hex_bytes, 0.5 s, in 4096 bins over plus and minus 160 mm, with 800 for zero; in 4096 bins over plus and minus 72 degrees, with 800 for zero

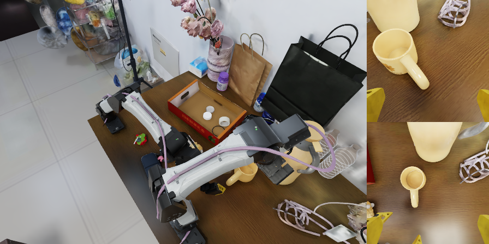R 246 601 296, 36 89 27, 57 3 -82, 94. L 142 775 317, 81 58 -7, -9 1 -100, 93. Camera 909, 0 81 59, 100 0 0

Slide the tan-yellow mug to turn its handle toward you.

80080080080080080000E8087FF7F98027FC802001
